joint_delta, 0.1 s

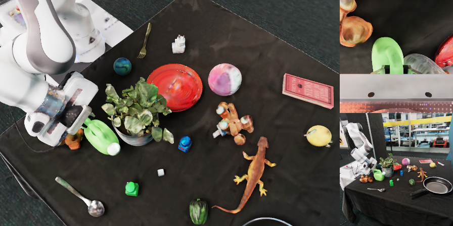R joints 16 -10 -56 -141 38 136 -22, 401 -265 105, 41 33 -85, -7 94 33, 20. Camera 784 -331 758, -30 33 -89, 75 67 0

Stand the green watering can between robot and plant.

R448423528505395463583480
